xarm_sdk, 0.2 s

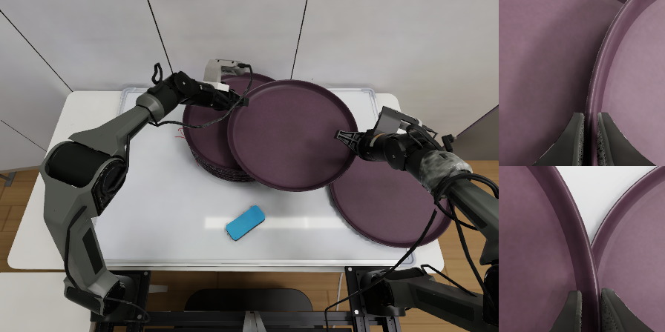R 333 -287 156, 51 0 -86, -33 -93 -19, 11. L 483 22 153, 40 -58 -71, -47 -80 38, 6. Camera -1 -2 761, 42 -1 -91, -2 -100 0
right.set_servo_cartesian([333.0, -286.5, 155.7, -167.7, -28.1, -25.4])
right.set_gripper_position(90)
left.set_servo_cartesian([482.7, 22.2, 152.6, 151.6, -36.1, -12.6])
left.set_gripper_position(52)

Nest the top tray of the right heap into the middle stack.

right.set_servo_cartesian([362.4, -233.5, 163.0, -167.5, -29.3, -27.0])
right.set_gripper_position(0)
left.set_servo_cartesian([514.2, 72.2, 160.6, 151.8, -36.7, -14.8])
left.set_gripper_position(0)
